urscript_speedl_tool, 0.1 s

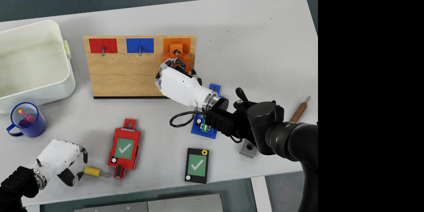R 46 993 461, 0 84 54, -100 1 -1, 75, tips -69 104 178, -72 194 188, -67 123 143, -86 121 132, -107 126 124. L -196 1079 232, 56 82 -13, 23 0 97, 23, tips 30 115 191, 33 175 200, 40 128 150, 61 130 141, 81 136 135. Camera 1117, 0 94 35, 100 0 0

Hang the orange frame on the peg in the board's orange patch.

speedl(in_tool([0.000, 0.000, 0.000, 0.00, 0.00, 0.00]), a=5) # right
rq_move(86) # right
set_thumb([0.000, 0.000, 0.000]) # right
set_index([0.000, 0.000, 0.000]) # right
set_middle([0.000, 0.000, 0.000]) # right
set_ring([0.000, 0.000, 0.000]) # right
set_little([0.000, 0.000, 0.000]) # right
speedl(in_tool([0.000, 0.000, 0.000, 0.00, 0.00, 0.00]), a=5) # left
rq_move(180) # left
set_thumb([0.000, 0.000, 0.000]) # left
set_index([0.000, 0.000, 0.000]) # left
set_middle([0.000, 0.000, 0.000]) # left
set_ring([0.000, 0.000, 0.000]) # left
set_little([0.000, 0.000, 0.000]) # left
